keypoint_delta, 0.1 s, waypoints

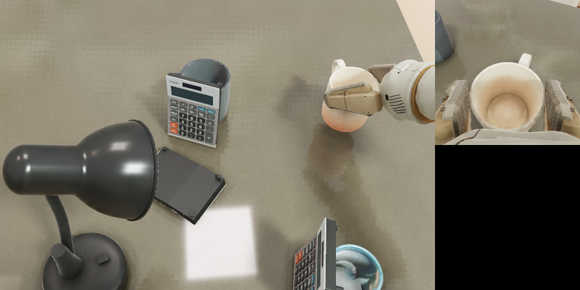R 238 554 537, -46 57 68, 83 0 56, 93. Camera 671, 0 81 59, 100 0 0

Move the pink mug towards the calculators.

R472499456534502521466502476
